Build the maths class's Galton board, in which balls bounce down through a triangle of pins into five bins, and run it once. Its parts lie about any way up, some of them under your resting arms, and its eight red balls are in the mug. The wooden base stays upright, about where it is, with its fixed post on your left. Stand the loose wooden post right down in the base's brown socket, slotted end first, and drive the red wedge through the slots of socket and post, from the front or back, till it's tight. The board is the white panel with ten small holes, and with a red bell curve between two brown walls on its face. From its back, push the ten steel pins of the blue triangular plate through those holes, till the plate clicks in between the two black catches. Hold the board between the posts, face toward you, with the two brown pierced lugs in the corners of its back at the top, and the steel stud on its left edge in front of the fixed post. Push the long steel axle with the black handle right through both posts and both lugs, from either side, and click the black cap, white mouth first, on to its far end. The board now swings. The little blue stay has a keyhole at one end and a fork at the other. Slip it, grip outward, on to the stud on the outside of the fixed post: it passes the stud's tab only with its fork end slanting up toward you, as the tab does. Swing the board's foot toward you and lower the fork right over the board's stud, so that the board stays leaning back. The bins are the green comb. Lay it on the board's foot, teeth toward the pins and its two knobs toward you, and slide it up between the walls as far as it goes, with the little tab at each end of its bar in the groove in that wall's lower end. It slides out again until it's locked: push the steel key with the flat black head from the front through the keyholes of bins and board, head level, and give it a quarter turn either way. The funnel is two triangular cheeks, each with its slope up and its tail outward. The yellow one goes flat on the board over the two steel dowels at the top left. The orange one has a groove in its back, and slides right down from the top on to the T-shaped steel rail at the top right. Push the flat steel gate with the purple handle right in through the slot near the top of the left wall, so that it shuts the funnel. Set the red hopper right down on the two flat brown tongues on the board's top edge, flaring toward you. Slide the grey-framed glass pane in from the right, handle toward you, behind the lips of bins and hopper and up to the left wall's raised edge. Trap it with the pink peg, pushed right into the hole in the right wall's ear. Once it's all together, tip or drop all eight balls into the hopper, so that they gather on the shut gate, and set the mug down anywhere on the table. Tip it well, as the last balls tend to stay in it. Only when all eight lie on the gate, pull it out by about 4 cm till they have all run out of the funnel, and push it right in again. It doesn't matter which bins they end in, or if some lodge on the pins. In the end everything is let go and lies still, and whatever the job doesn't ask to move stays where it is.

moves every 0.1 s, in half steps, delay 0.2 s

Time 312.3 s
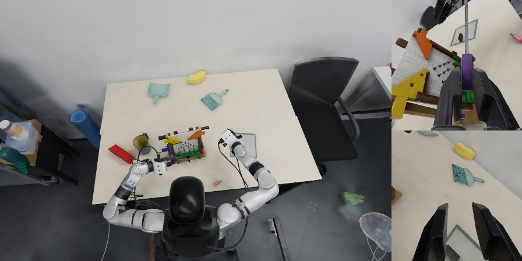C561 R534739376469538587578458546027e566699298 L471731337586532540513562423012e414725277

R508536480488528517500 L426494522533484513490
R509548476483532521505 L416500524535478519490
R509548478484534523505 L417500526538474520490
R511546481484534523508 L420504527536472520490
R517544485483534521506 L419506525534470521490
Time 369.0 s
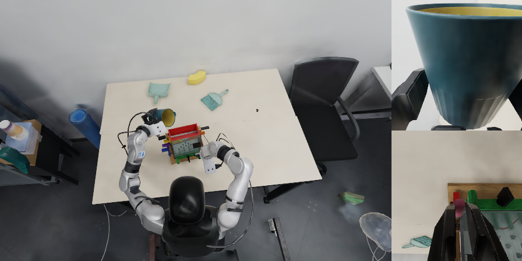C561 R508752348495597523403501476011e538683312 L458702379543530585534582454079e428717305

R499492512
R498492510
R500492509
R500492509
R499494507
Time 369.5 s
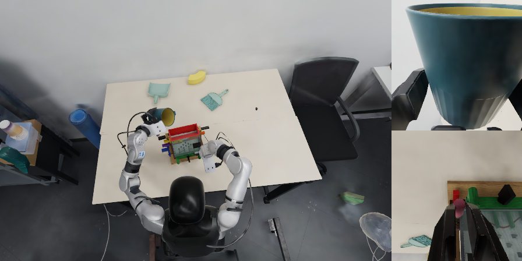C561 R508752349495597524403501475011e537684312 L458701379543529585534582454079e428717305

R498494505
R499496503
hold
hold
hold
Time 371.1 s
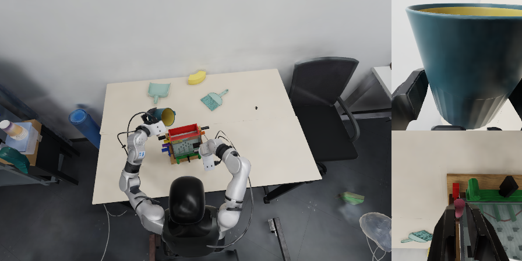C561 R507751352494596527403501476011e536684313 L458701379543529585535582454079e428717305

R501506497
R501506497
hold
hold
hold
hold
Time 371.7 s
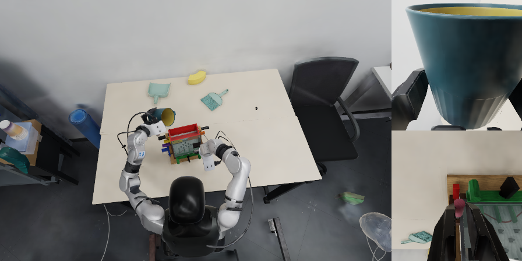C561 R507752352494596526403501476011e536685313 L458701379543529585535582454079e428717305

R498502505
R498502510
R498502514
R498500514
R498500510
R498500505
R498500505
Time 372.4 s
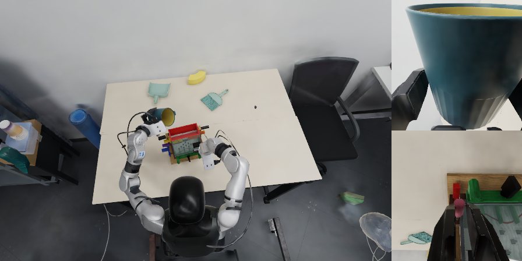C561 R507753353495597525403501476012e535686314 L458701379543529585535582454079e428717305

R498500505
R498500505
R498500505
R498500505
R497500504
R497500504
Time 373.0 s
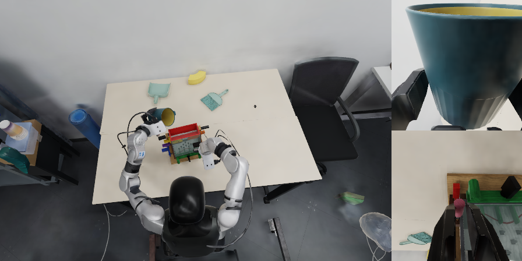C561 R507753353495597525403501475011e535686314 L458701379543529585535582454079e428717305

R497500504
R497500504
R498500505
R497500504
R497500504
R497500504
R497500504
R497500504
R497500504
R497498504
R499496503
R500496504
R498496505
R498494505
R500496504
R499496503
R498498505
R499498503
hold
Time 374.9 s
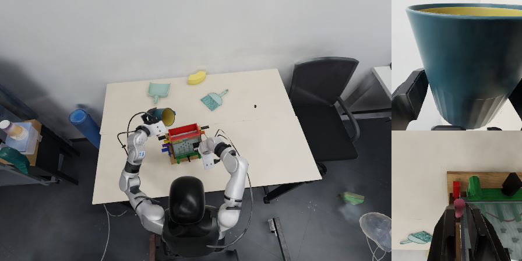C561 R507753354494596526403501476011e534686314 L458701379543529585535582454079e428717305

hold
hold
hold
hold
hold
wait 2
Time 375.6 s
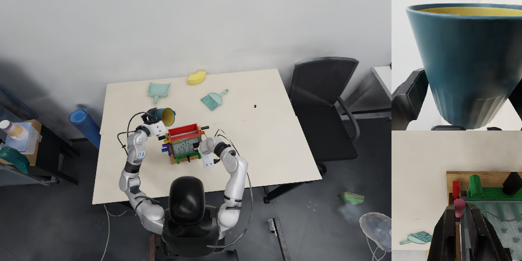C561 R507753354494596526403500476011e534686314 L458701379543529585535582454079e428717305

R499498503
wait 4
R499500507
R496500511
R495502513
R494504516
R494504516
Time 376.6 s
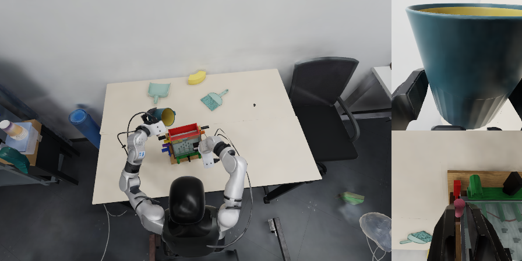C561 R507753355495597525403502475012e533687315 L458701379543529585535582454079e428717305

R494504516
R494504512
R497502508
R496502506
R496502506
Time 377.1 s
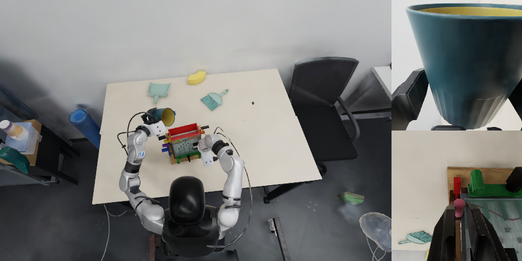C561 R506753357495597525403502475012e531689316 L458701379543529585535582454079e428717305

R496502506
R496502506
R496502506
R497502504
R497502504
R496502502
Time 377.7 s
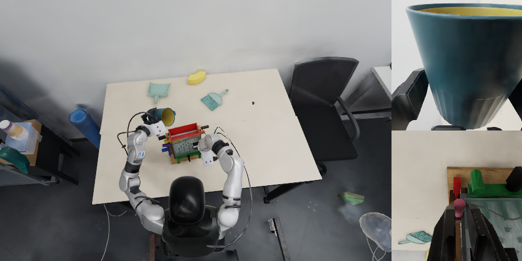C561 R506753358495597525403502475012e531689316 L458701379543529585535582454079e428717305

R496502502
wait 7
R498502501
hold
R501502502
hold
R499502503
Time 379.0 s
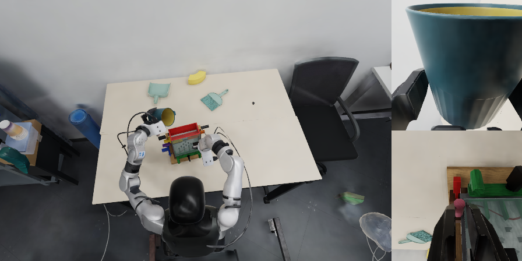C561 R506753358495596526403501475012e531689316 L458701379543529585535582454079e428717305

R499502503
hold
hold
hold
hold
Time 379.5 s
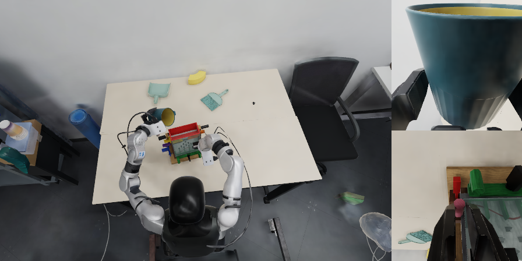C561 R506753358494596526403501476012e531689316 L458701379543529585535582454079e428717305

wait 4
R501502502501496502490
R502502504501494502490
R502504504504492503490
R502504504504494503490
R501504502
R499504503
R499504503
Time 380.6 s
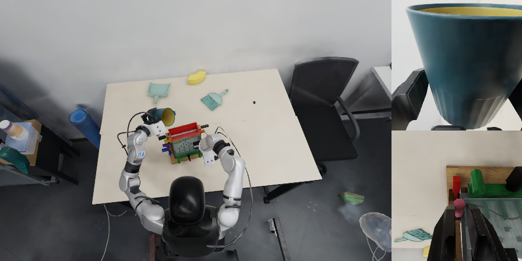C561 R506753359492596527404500471012e532689316 L458701379543529585535582454079e428717305

R499504503
R498504501
hold
R498504501
R498504501
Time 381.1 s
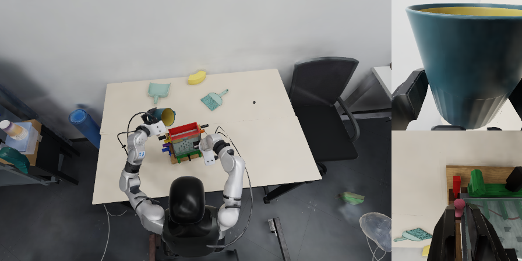C561 R506753359492596527404500471012e532689316 L458701379543529585535582454079e428717305

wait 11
R500502500500500500514
R500500500500500500511
R501502497499500498507
R506504490496498495500
R509490482496498495500
R514476473
R528460467
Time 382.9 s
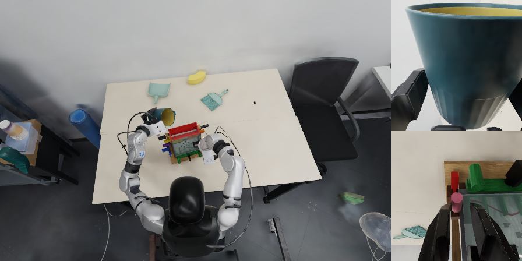C561 R506753360490595529404499472021e533688315 L458701379543529585535582454079e428717305

R539456461495500498500
R555454467493498499500
R565456474492498497500
R575454484493496494500
R578450492495498494500
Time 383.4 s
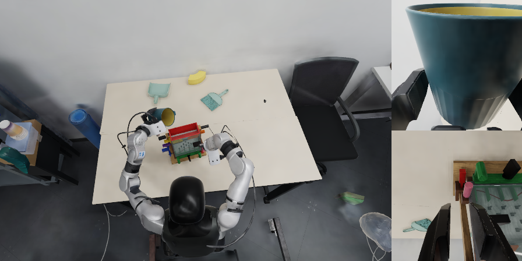C561 R514741356489595529404498472021e540682310 L458701379543529585535582454079e428717305

R554470492495498494500
R527488492496498495500
R509500491
R505502491
R505502491
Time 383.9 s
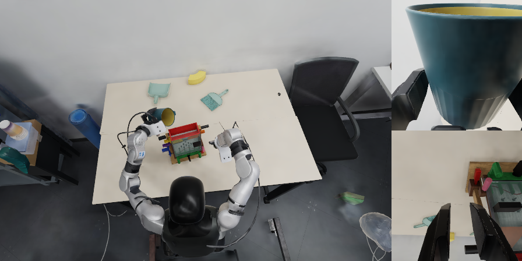C561 R523734356490595529404499472021e543680308 L458701379543529585535582454079e428717305

R505504491
R503504492
R500502496
hold
hold
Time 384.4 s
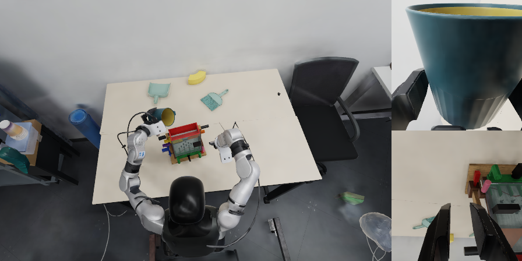C561 R524735355491596527404499471021e544680307 L458701379543529585535582454079e428717305

hold
hold
R490526498512494506490
R480552496522486509490
R471570494530480512491
R460574495532476511500
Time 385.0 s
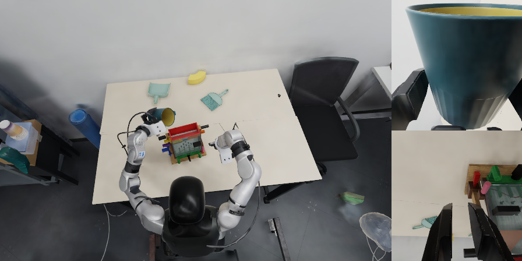C561 R524739354487594532405497470013e547682307 L458701379543529585535582454079e428717305

R457570498536476514500
R457566503536476516500
R459564506536476516494
R460556508536476514494
R468534507526482512500
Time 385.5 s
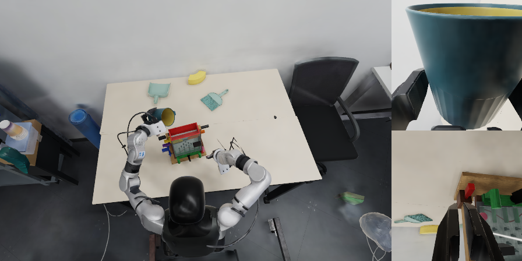C561 R518757353474584548411498455000e556691305 L458701379543529585535582454079e428717305

R469524510523484511500
R471524514520486508500
R472528511517488507500
R481514511514492507500e501532506
R484510512512494506500e502528504
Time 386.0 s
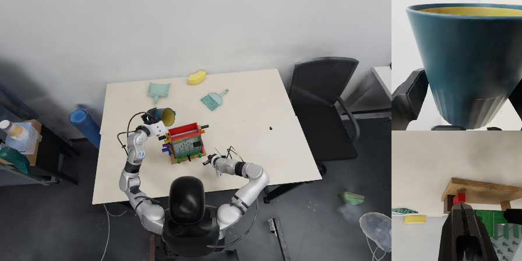C561 R512766355463574557416500446000e557700308 L458701379543529585535582454079e428717305

R482504513512494506500
R481502516512494506500
R483502510509494505500
R485504510507494506500
R484506508507494506500
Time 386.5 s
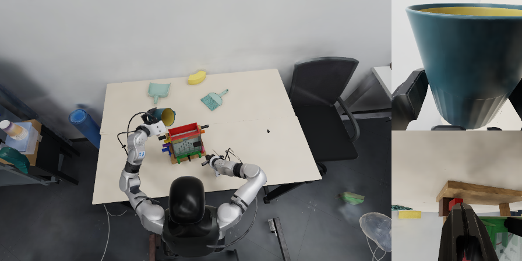C561 R509769357459569560418501443000e556705310 L458701379543529585535582454079e428717305

R486506507507496506500
R488500503504496505500
R492496502
R493496499
R493496499
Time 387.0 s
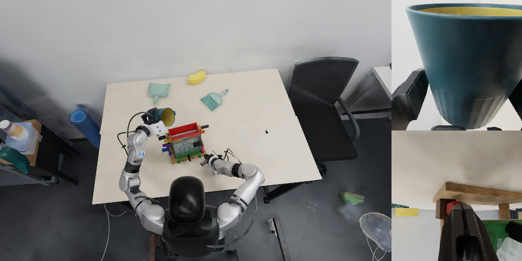C561 R508771358457567561419501441000e555707311 L458701379543529585535582454079e428717305

R493496499
R493496499
R495498498
hold
hold
